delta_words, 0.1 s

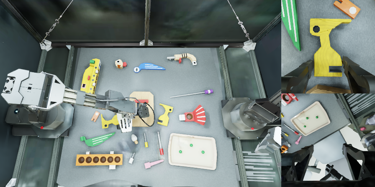R 372 511 -24, -19 95 -23, 81 1 -59, 60. L -115 798 136, -31 95 -3, -18 -3 98, 49. Camera 828, 0 95 32, 100 0 0

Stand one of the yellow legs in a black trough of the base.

R right 0 tipaway 0 L right 5 up 13 away 1 tipright 2 close 41
